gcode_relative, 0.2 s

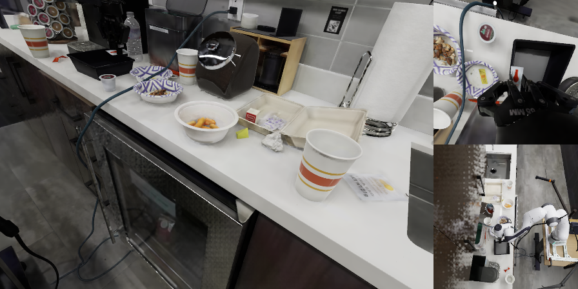R 628 111 92, -1 1 -100, -20 98 1, 29. Camera 207 -687 304, 66 48 -58, 64 -76 10

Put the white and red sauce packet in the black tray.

G91 G1 X-10.6 Y25.8 Z-0.8 A0.2 B0.4 C-1.0 S28.2
